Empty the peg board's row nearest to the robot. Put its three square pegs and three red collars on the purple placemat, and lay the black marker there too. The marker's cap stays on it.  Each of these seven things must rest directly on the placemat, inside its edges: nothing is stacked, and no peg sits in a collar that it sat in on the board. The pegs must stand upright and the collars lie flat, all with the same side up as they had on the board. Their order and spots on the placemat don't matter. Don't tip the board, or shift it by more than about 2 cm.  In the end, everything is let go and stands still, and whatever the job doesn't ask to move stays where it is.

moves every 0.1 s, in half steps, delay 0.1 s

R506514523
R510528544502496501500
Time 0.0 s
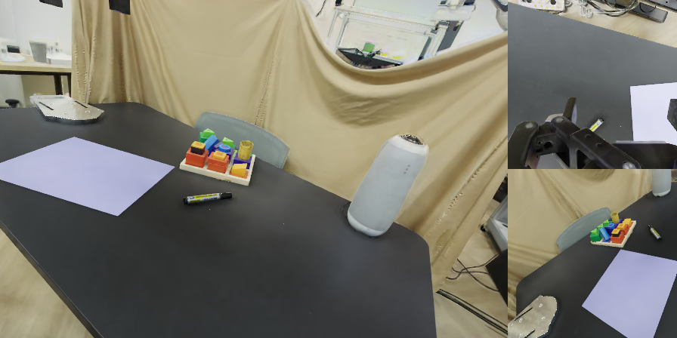C526 R454507330509599492405511531088e388424233

R520554586503494504500
R527574619503492504500
R530588643502490505500
R533592658501490507500
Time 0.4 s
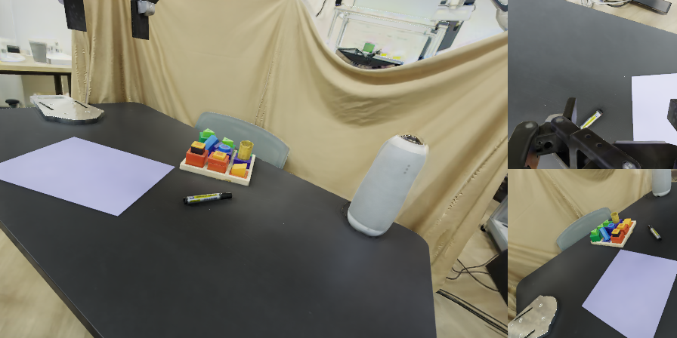C526 R457514339510599495405511528088e394421241

R533594667500492509500
R536594671500492509500
R536594674500492509500
R536594674502492510500
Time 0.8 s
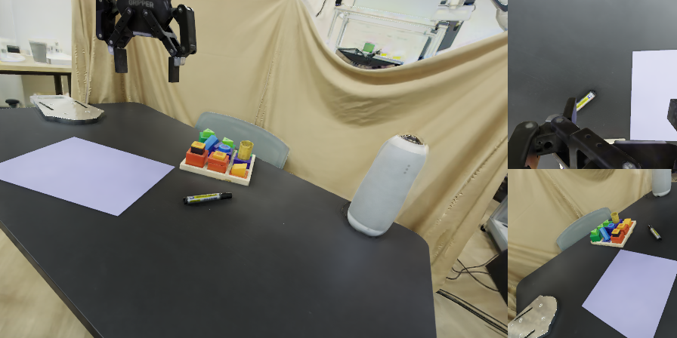C526 R461528360508600496403509522088e407416263

R538594675502492508500
R539594673502490508500
R539594673502490508500
R541592674502488508500
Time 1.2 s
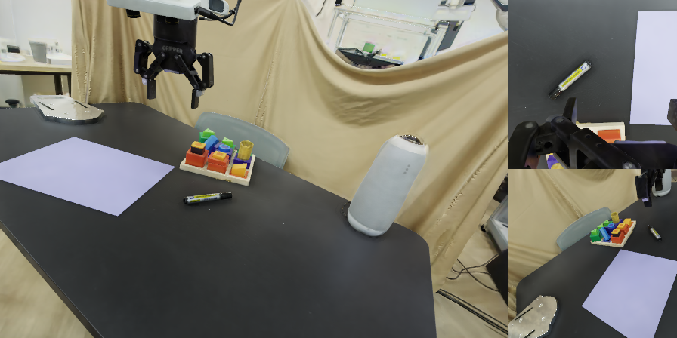C526 R466542381506600497402506519088e420421287

R541594674503488506500
R543596675503488506500
R541598669503488506500
R541602665503486506500
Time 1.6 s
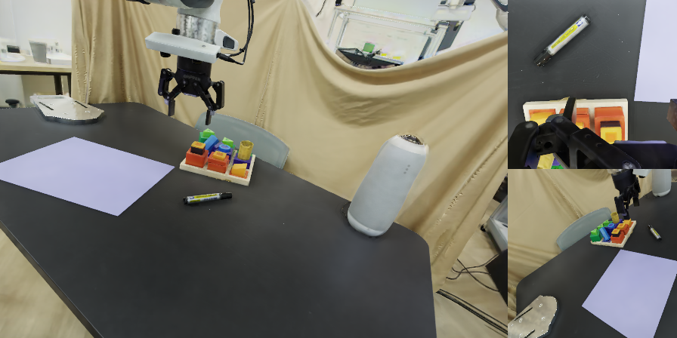C526 R471556403503600498401503515088e430433307

R536596640504488505500
R531590616503490504500
R521572579501492503500
R515556553501494503500
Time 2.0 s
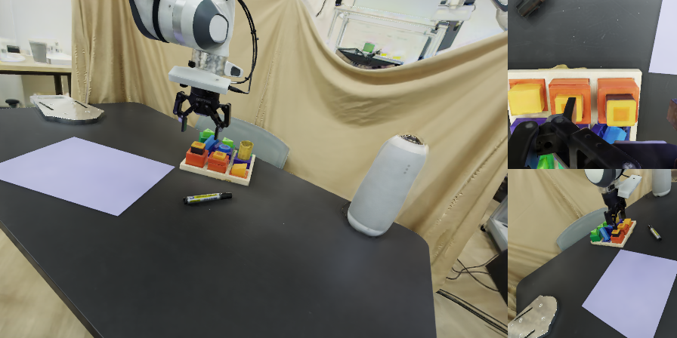C526 R475572421501600500401501511088e437449322

R509542534
R507534524
R506518519
R506508519
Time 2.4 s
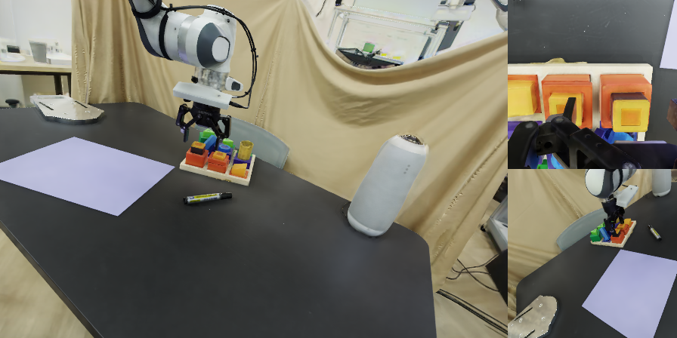C526 R476579423499600499401500510088e439455325

R506500519
R506496519
R505496516
R503496515
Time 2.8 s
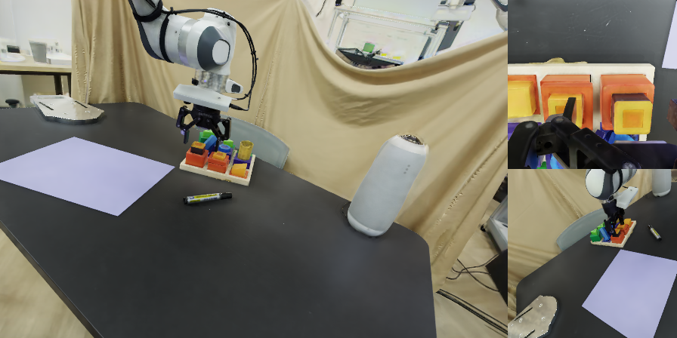C526 R476579423499600499401500510088e439456326

R502498513
R502500510
R500502504
hold
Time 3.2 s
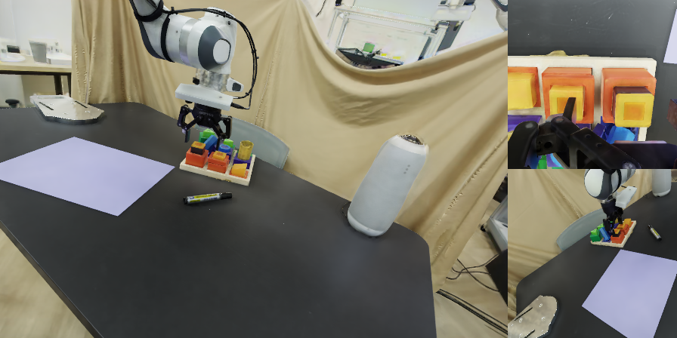C526 R477579425500600500400500508088e439457326

hold
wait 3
R495500502
R489502503
R485504503
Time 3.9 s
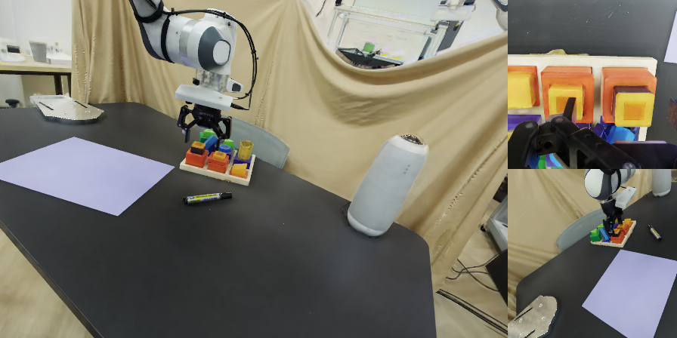C526 R476579425500600500400500508088e439457327

R481504506
R482506504
R488504501
R494504499
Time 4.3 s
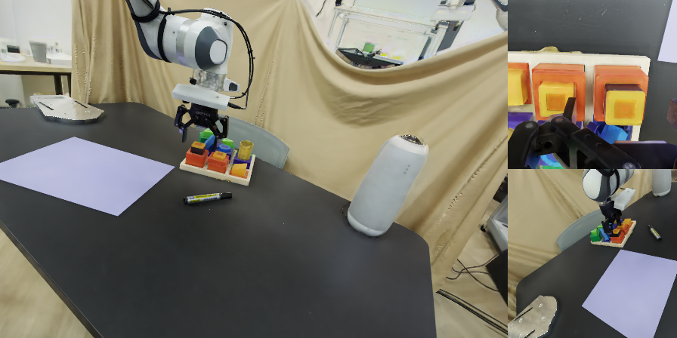C526 R474580426500600500400500507088e439457327

hold
hold
hold
R498502499500504500460
R501500498500504500460
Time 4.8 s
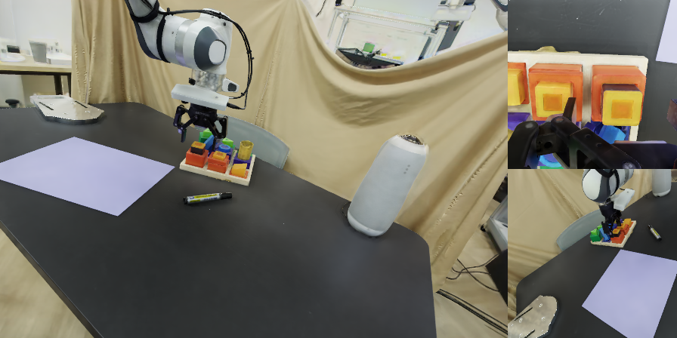C526 R474580426500600500400500507087e438458327

R501500498500504500460
R500500500500502500460
R501500498500500500460
R501500498500500500460
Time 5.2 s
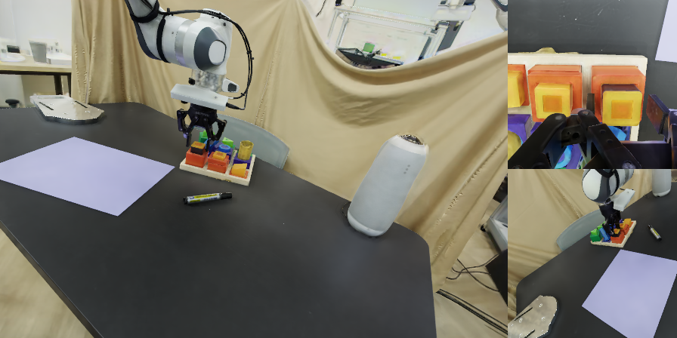C526 R473580426499600500400499508050e438458327

R501500498500500500460
R501500498500500500465
R499482493498500499465
R496464486496500500465
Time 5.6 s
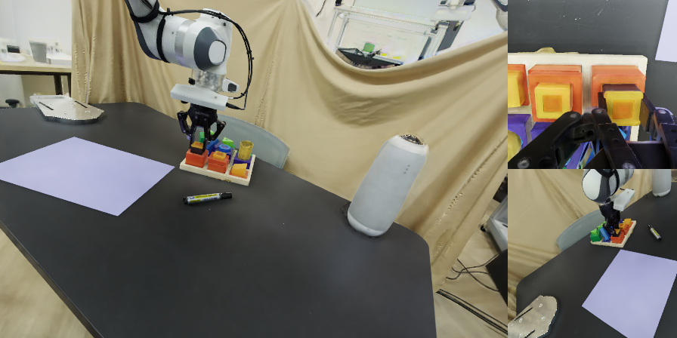C526 R473580426499600500400499508035e438457327

R496442486
R496422486
R494408486
R492402485
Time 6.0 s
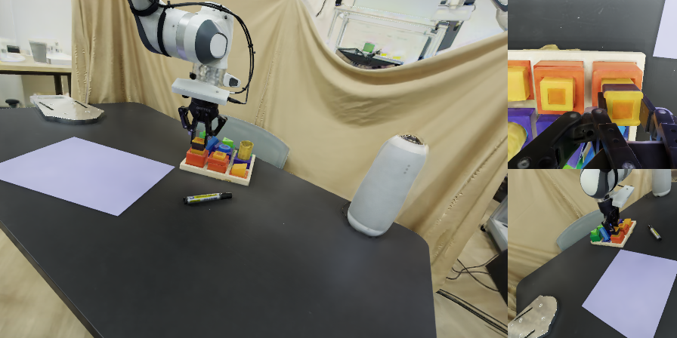C526 R474574427500600500400500509035e437454326

R470404468497500501490
R448408454497502501490
R407434416
R374454383495504502490
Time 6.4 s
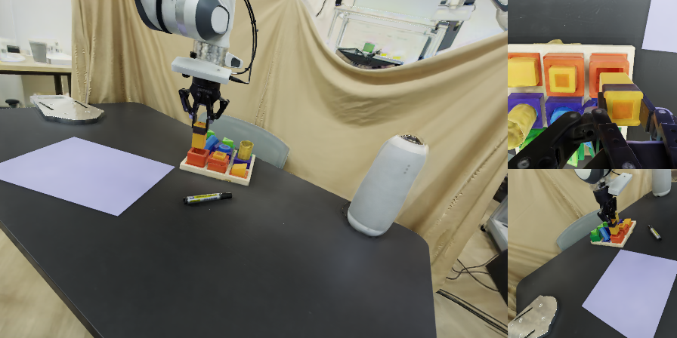C526 R472563426500600501400500509035e435448322

R356474362497504501490
R350488352498506499490
R351494346
R353496342500506500490
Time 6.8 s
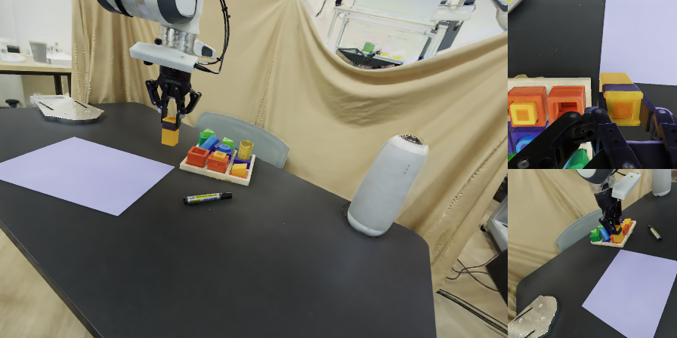C526 R453562412499600500401499512035e427436313

R357498344
R359500348501506498490
R367514354501506498490
R372530361502506496490
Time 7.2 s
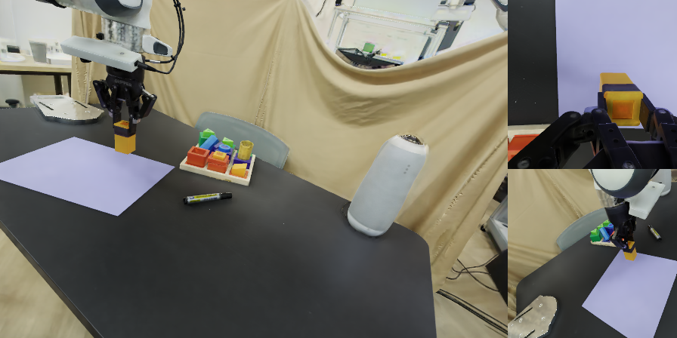C526 R432564393499600499401499515035e419427302

R399550387
R426566410
R459560444
R483552468
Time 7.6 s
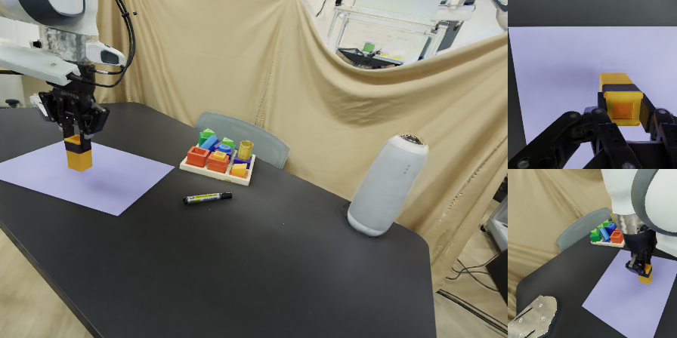C526 R416573378499600500402499519035e414424298

R495540488
R500534496
R501522498
R498514499
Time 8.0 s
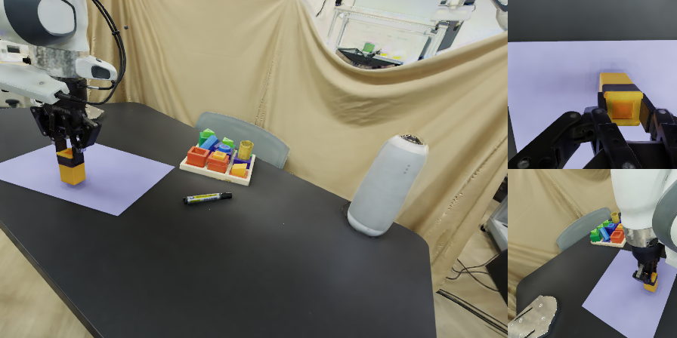C526 R415579375499600500402499519035e415426301

R497506501
hold
hold
hold
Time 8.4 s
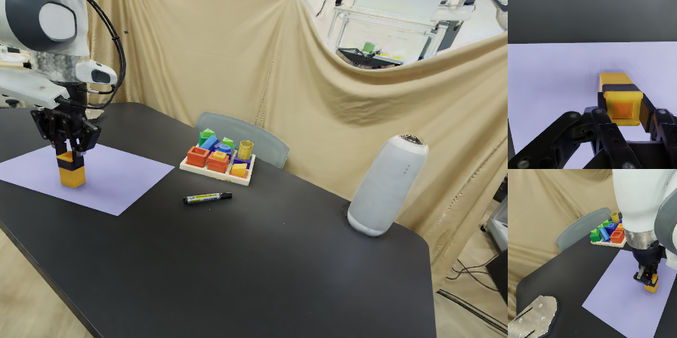C526 R415580375499600500402499519035e415426302

R499498502499496497523
R499498502498498499523
R501498503498500499523
R502498501498500499516
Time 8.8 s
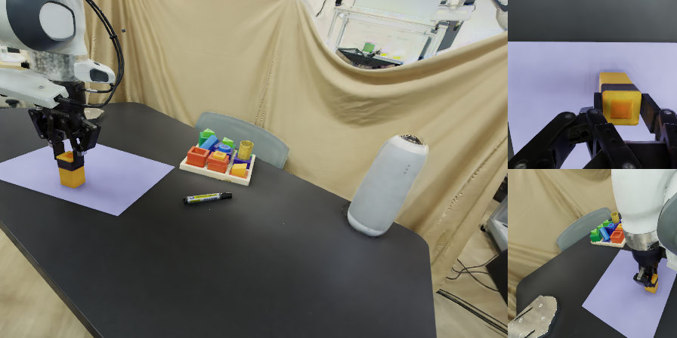C526 R414580375500600500402500518047e415426302

R502474496497500501507
R500450491
R522424514497498501474
R541402538499498502474
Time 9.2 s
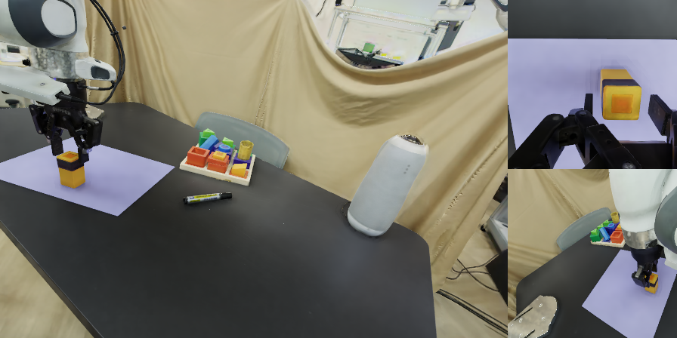C526 R415578376501600500402501518058e415426301

R577414573499494502475
R605436597498492504485
R621470613497490505495
R629498623496488507500
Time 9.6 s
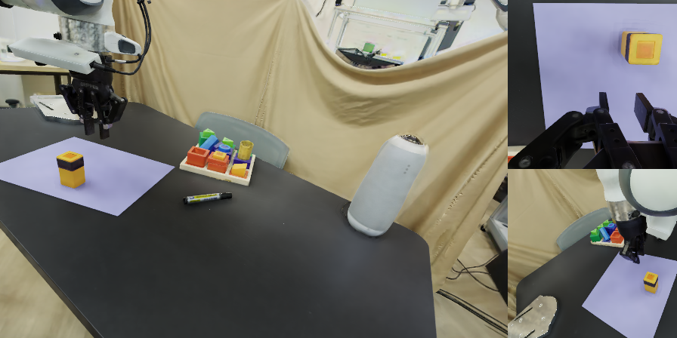C526 R427565387503600502401503517032e416424298

R629518632496488507500
R626528638495488509500
R624536641494488508500
R625538644495486509500
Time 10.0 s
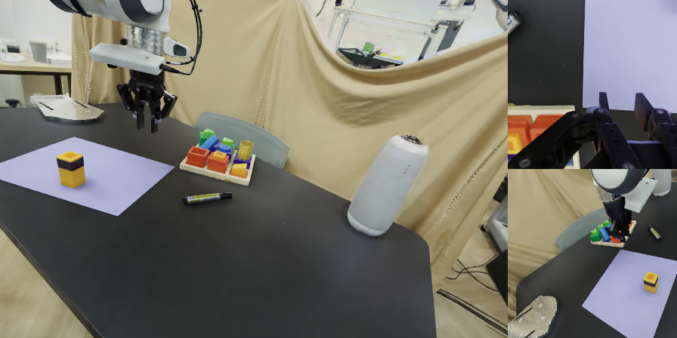C526 R448564405503600502401503514032e424432308

R612554635496488507500
R602568623498488508500
R566580588498490508500
R539582559499492506500
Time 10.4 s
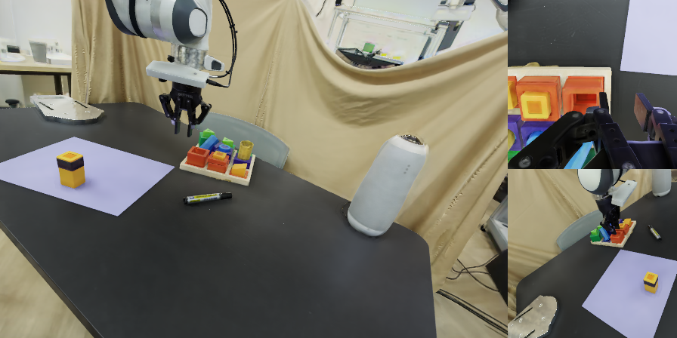C526 R465570422503600501401503510032e433446321

R515558535497492505500
R505530521497494505500
R501506514500494504500
R500494509500494504500
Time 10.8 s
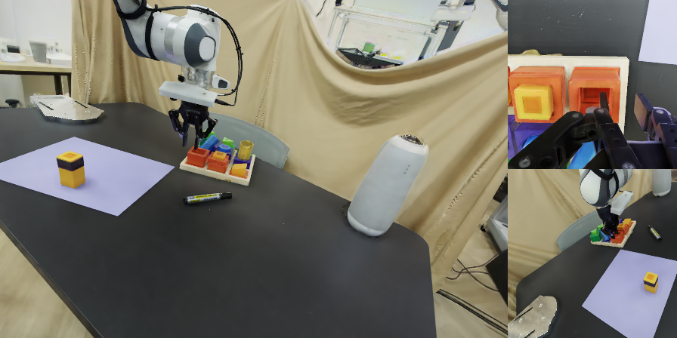C526 R468580427502600500400502510032e436456327

R499494506500494504500
R496496503498494504500
R496498503500496504500
R495502502
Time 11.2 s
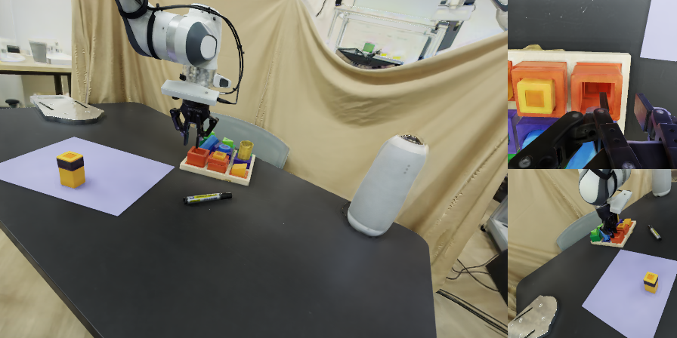C526 R469579427502600500400502508032e436456327

R495504502
R495504502
R495502502
hold
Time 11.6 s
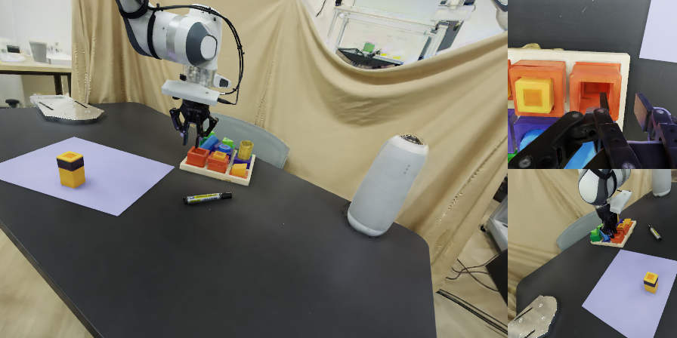C526 R468579427501600500400501507032e436456327

hold
hold
hold
hold
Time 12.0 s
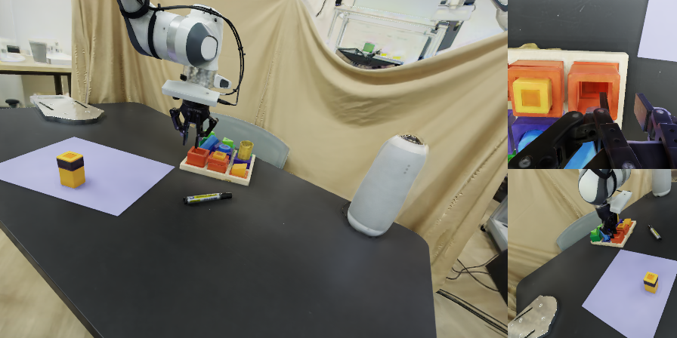C526 R468579427500600500400500507032e437457327

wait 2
R503514506
R509528514503502499500
R509542514
R507552513
R507542508501502498500
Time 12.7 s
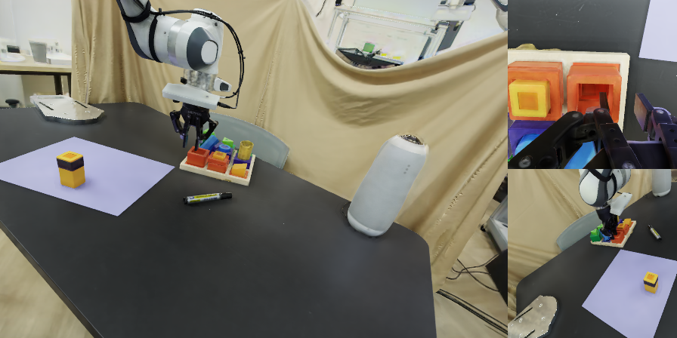C526 R468582428499600500400499508032e437458328

R504530505
R506514506
R507504508
R507500508
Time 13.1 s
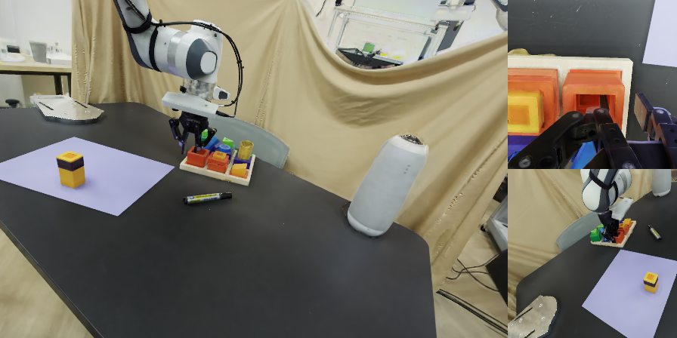C526 R468587427498600499400499508032e438461330

R507500508
R506502506
R506502506
R504502505
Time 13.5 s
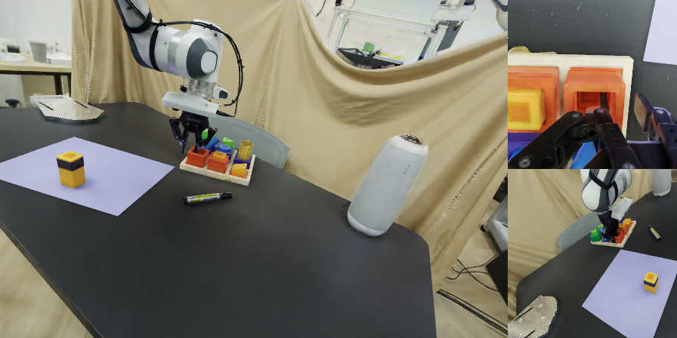C526 R468586428499600499400499508032e438461330

R504502502
R503502499
R504502497
hold
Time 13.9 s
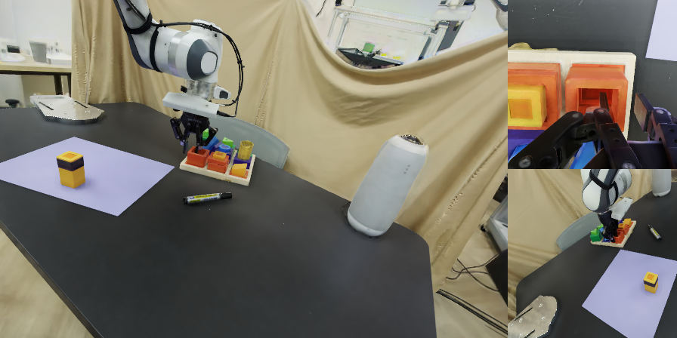C526 R469586429499600500400499508032e438461330

hold
hold
hold
hold
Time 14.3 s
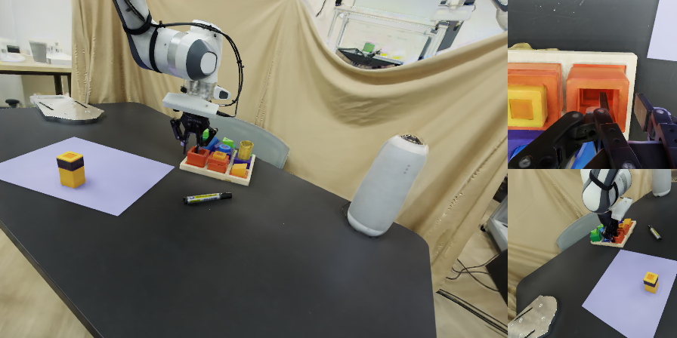C526 R469587429500600500400500508032e437461330

hold
hold
R499500497498500499469
R499498497498500499469
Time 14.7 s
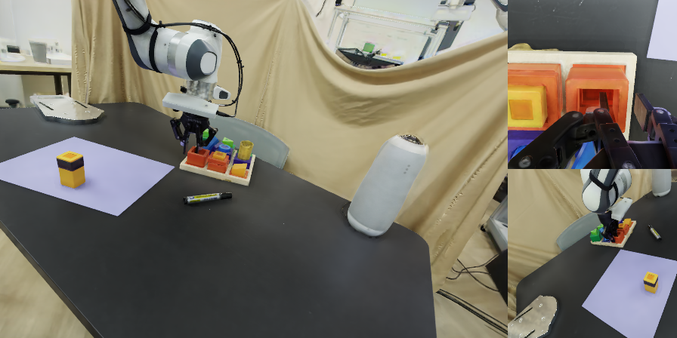C526 R469587429500600500400500509030e437461330

R499498497498500499472
R499498497500500500482
R499474493497500501491
R497450489496500503491
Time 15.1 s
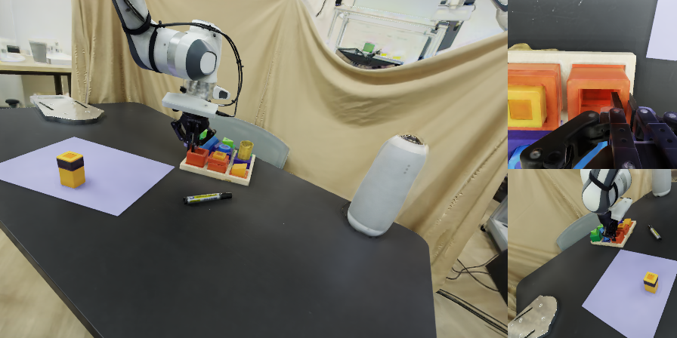C526 R469587429500600500400500509009e437461330

R461436472497502501491
R423426452
R375444424497504501491
R341464403499506502491
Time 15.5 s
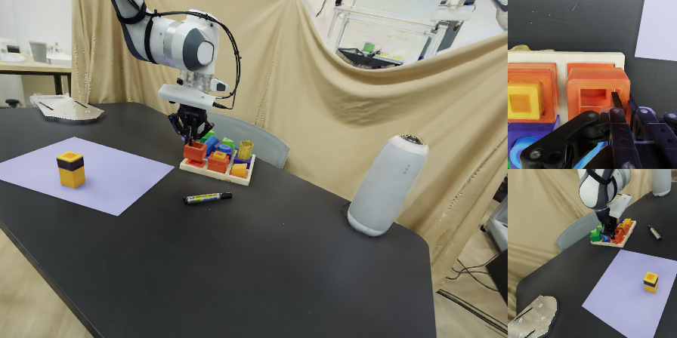C526 R464581427501600500400501510009e435456328

R326484389499506502491
R326496380500508500491
R332502378500508500491
R337506381502508501491
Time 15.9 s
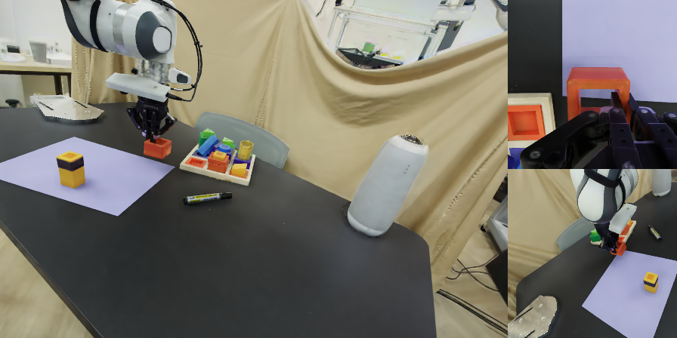C526 R439581415500600499401500513008e425444322

R357510394502506501491
R376516406502506501491
R418520433
R450524457
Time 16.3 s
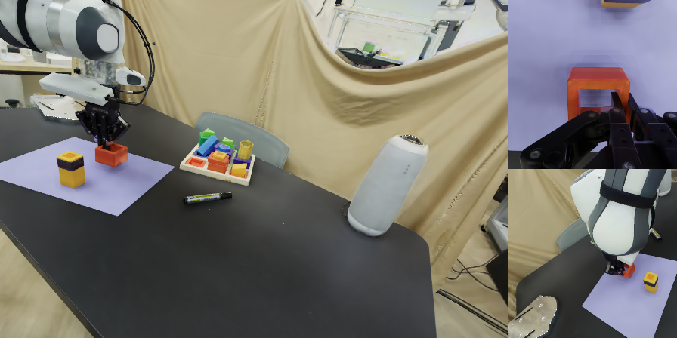C526 R417585401500600499401500517008e417438318

R481522481
R497522494
R502514501
R502510505
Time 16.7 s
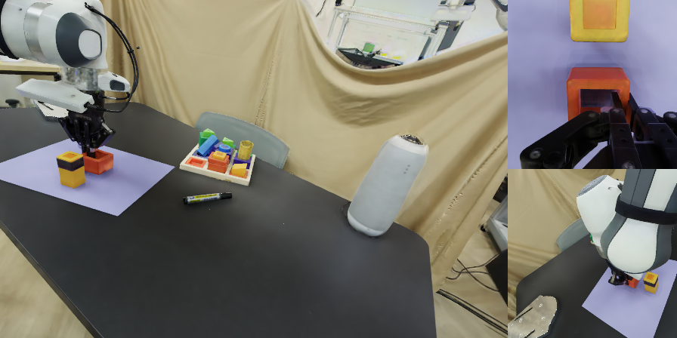C526 R412589396500600499402500518008e415438318

R499506506
R499504506
R499502506
R499502506
R499502506
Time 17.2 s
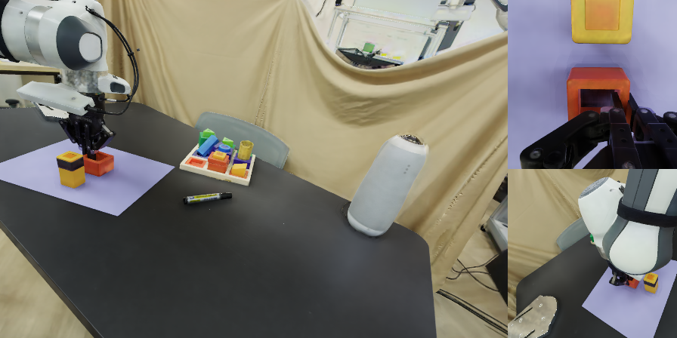C526 R413589396500600499402500518008e415438319

R500502504
R500502504
R500500504
hold
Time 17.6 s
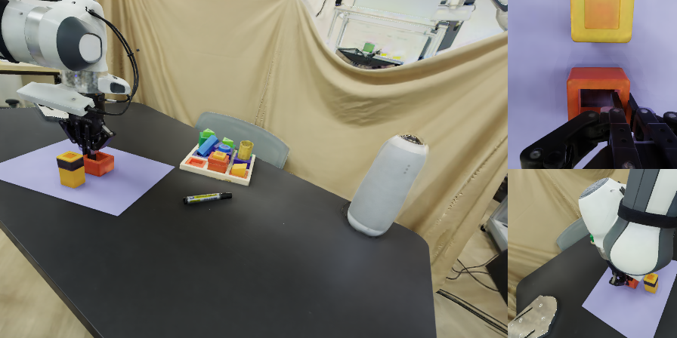C526 R413590396500600500402500517008e415439319

R500500504
hold
hold
hold
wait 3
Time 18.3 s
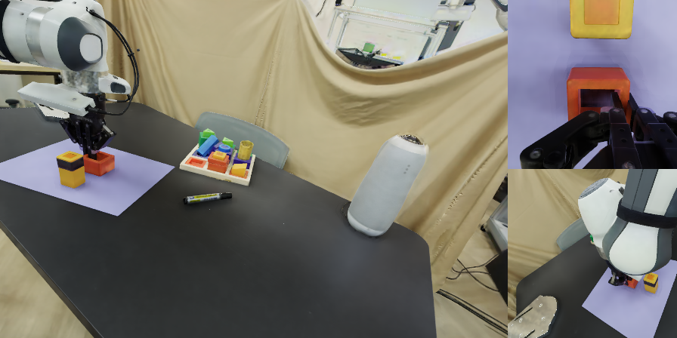C526 R413590397500600500402500518008e415439319

hold
R499498497500500500523
R499498497500500500523
R499498497500500500523
R499498497500500500513
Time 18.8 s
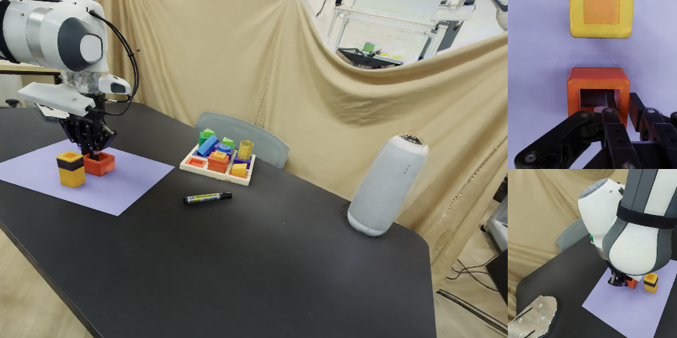C526 R413590397500600500402500517024e415439319

R498474495
R499452493498500499500
R521426502
R543408509
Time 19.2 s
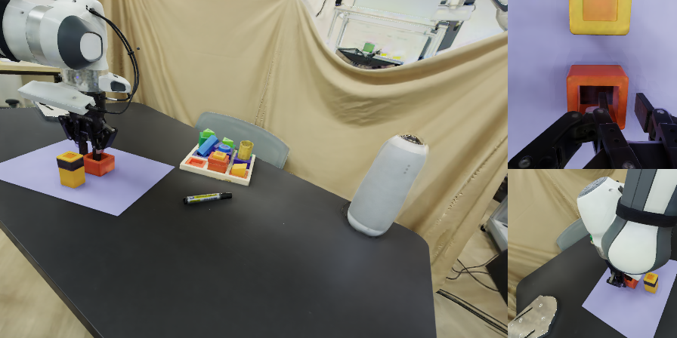C526 R413588398500600500402500517032e416438318

R591414526498498499538
R626428536497494501538
R652452543498492504534
R660472549497492505525
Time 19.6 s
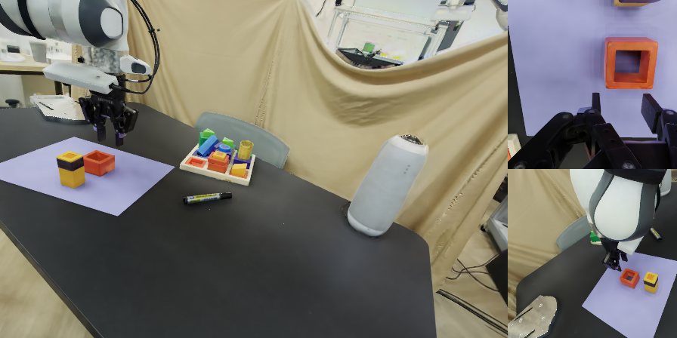C526 R426577403502600501402502518050e419435314

R659486555497490505516
R652496563497490505506
R649502569496490507500
R648504570496490507500
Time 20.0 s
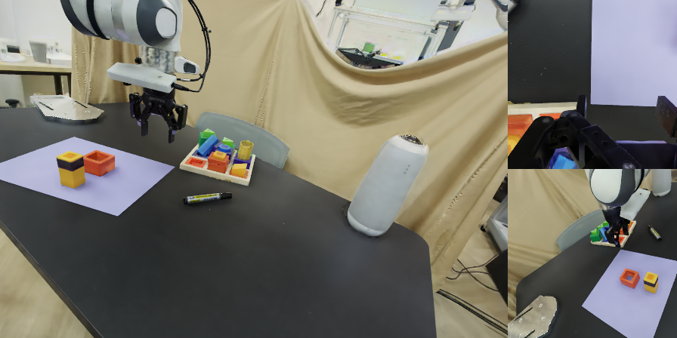C526 R453572409503600501401503516070e428438315

R651506574496490507500
R652508577496490507500
R636520573499490506500
R617530569499490506500
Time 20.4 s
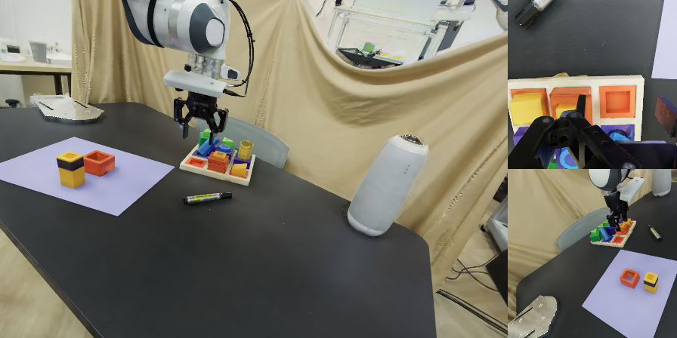C526 R480571418503600500401503514070e438449321

R575544554499492506500
R539552541499492506500
R511554531501492507500
R496550520501492507500
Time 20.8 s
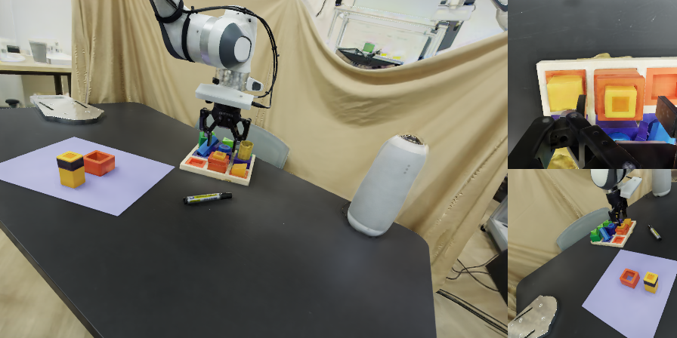C526 R491577423503600500401503513070e444458325

R493532517501494507500
R492516516502494505500
R493504517502494505500
R492498516502494505500
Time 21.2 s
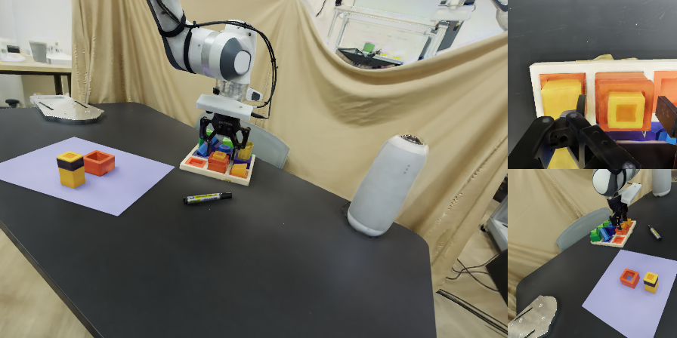C526 R491582423502600499401502513070e445463327

R491498513502494505500
R488500510502494505500
R490500506500494504500
R495500502
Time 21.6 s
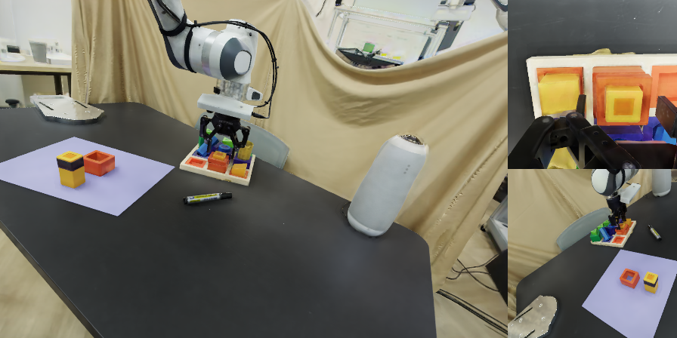C526 R491582425500600500401500512070e445464327

hold
hold
hold
hold
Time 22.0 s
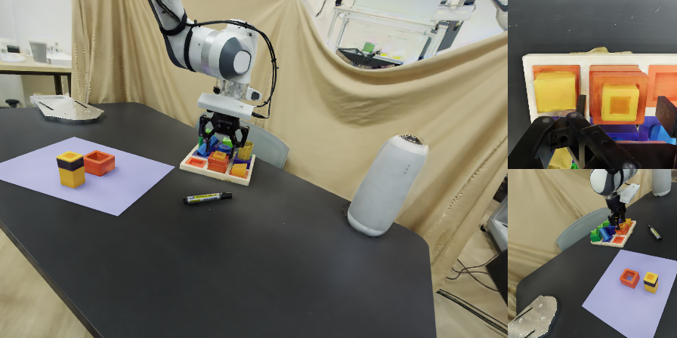C526 R490582425500600500400500510070e445464328

hold
hold
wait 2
R500500500500500500460
R500500500500500500460
